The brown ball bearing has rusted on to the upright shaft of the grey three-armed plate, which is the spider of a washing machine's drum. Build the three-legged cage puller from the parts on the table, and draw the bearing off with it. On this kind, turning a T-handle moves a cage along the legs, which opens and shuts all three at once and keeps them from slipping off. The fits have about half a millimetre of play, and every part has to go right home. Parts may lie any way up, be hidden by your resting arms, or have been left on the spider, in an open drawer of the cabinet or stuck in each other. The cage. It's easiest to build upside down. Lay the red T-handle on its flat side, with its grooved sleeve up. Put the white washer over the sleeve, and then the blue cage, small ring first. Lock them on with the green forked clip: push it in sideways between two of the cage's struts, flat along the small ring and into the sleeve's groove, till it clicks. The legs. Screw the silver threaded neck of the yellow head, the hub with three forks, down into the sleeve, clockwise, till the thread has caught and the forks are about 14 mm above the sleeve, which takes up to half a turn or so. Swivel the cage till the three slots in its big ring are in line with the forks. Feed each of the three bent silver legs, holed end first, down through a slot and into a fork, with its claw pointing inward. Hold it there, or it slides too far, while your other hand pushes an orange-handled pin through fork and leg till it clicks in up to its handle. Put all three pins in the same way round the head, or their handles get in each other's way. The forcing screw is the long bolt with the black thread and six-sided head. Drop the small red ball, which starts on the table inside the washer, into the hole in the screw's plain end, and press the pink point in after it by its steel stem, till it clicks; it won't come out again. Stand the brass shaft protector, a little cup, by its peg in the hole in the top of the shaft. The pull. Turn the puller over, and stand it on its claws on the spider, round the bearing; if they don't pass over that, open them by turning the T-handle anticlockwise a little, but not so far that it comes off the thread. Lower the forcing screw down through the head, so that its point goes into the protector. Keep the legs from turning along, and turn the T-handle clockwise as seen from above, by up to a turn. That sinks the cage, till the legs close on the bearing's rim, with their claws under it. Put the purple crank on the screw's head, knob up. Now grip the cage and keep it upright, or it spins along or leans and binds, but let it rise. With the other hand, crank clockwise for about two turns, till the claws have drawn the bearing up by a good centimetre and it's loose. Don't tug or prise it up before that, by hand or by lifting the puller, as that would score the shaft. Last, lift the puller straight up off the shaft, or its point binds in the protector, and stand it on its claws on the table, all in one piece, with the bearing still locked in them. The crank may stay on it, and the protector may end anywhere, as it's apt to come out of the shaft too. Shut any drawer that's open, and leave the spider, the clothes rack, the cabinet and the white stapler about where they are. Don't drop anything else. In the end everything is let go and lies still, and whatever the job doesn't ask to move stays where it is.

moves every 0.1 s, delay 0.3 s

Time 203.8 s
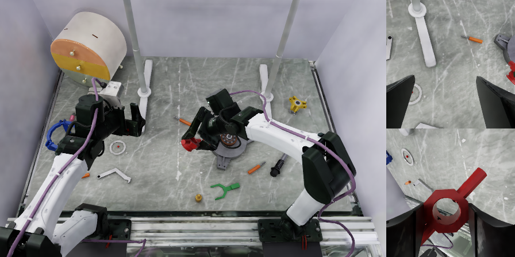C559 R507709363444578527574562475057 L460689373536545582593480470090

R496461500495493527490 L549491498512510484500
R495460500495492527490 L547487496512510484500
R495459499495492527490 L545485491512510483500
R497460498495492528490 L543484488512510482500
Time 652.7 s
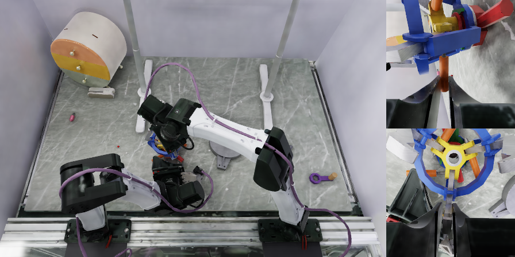C559 R491708355482594530580497559012 L479722352491530595514595471011

R499500500500500501490
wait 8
R501500501
R502499501 L501501500
R503499501 L501500500
R504499501
R505499502 L502499500
R506499502 L502499500
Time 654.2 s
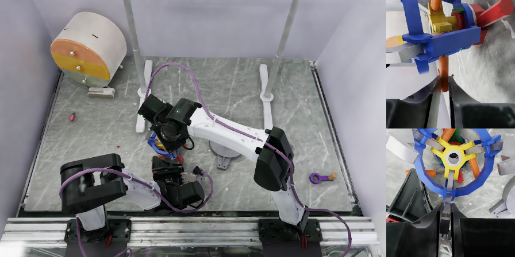C559 R491708355481594530580498559010 L479722352491530595513595471011

R506499502501500498490 L503499500
R507499501 L503499501
R507498501 L504499501
R507499501 L504499501
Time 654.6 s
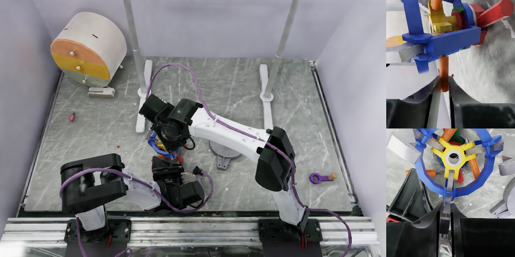C559 R491708355480593529581499559010 L479722352491530595513595471011

R507498501 L504499501
R507498501 L505499502
R507499501 L506499502
R506499501 L506499502
R506499500 L506499502
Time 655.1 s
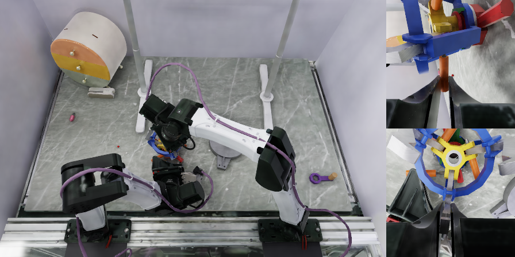C559 R491708355480593529581499559010 L479722352491530595513595471011

R505499500 L506500503
R505499500 L506500502
R505499500 L506500502
R505499500 L505500502
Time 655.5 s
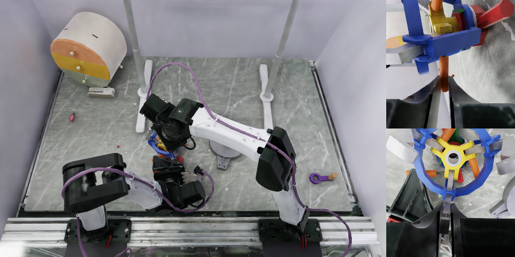C559 R492708355480593530581499559010 L480722353490530595512595472011

R505499500 L505500501
R504499499 L505500501
R504499499 L505500501
R504499499 L505500501
R503499500 L504500501
L502500501
